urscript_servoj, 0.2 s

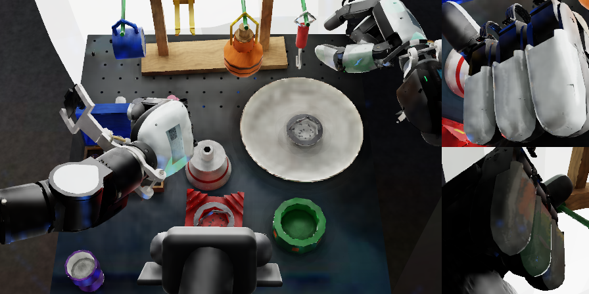R joints -34 -67 83 34 32 -29, 589 -157 148, 28 93 -23, -96 29 -1, 36, tips 21 99 77, 25 41 84, 22 75 6, 41 72 -3, 58 70 -12. L joints 24 -54 39 83 23 37, 442 141 93, 29 33 -90, 56 -82 -12, 20, tips 28 -94 76, 30 -52 82, 13 -78 8, 31 -76 -3, 47 -74 -13. Camera 3 0 859, 48 1 -87, 0 -100 -1
servoj([-0.5897, -1.1627, 1.4496, 0.6019, 0.5633, -0.5074]) # right
rq_move(160) # right
set_thumb([0.021, 0.099, 0.077]) # right
set_index([0.025, 0.041, 0.084]) # right
set_middle([0.022, 0.075, 0.006]) # right
set_ring([0.041, 0.072, -0.003]) # right
set_little([0.058, 0.070, -0.012]) # right
servoj([0.4197, -0.9361, 0.6763, 1.4556, 0.4095, 0.6497]) # left
rq_move(202) # left
set_thumb([0.028, -0.094, 0.076]) # left
set_index([0.030, -0.052, 0.082]) # left
set_middle([0.013, -0.078, 0.008]) # left
set_ring([0.031, -0.076, -0.003]) # left
set_little([0.047, -0.074, -0.013]) # left

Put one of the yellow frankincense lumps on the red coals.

servoj([-0.5895, -1.1602, 1.4574, 0.5827, 0.5548, -0.4851]) # right
rq_move(142) # right
set_thumb([0.021, 0.098, 0.077]) # right
set_index([0.026, 0.041, 0.084]) # right
servoj([0.4012, -1.0195, 0.6721, 1.4790, 0.5905, 0.4989]) # left
rq_move(181) # left
